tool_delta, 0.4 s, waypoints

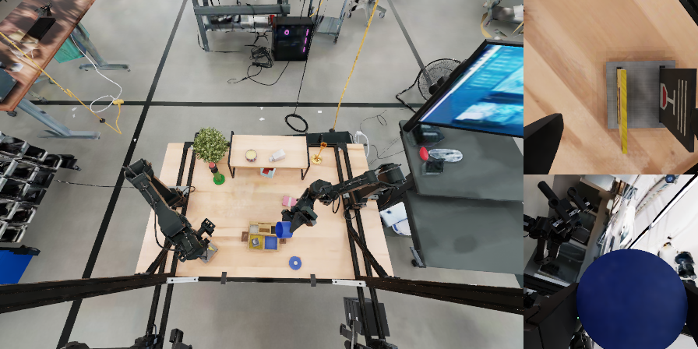R 91 744 119, -59 -12 -80, 41 -90 -17, 60. L -259 903 84, 18 97 -15, -63 0 -78, 78. Camera 1037, 0 91 42, 100 0 0

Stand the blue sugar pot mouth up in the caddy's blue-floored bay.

R472519500490495460489 L500500500500500500501
